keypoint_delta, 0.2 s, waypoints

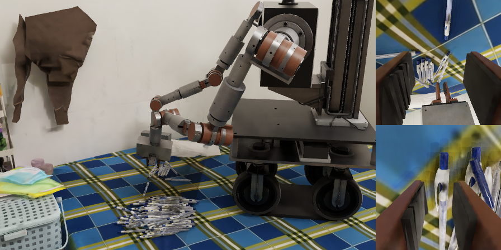R -157 920 2009, -1 100 -5, 95 0 -31, 20. L -150 820 1760, -10 88 46, -99 -15 7, 38. Camera 952, 0 34 94, 100 0 0

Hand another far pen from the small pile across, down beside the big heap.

R502504499504500499495500501 L500500500496499500504501500
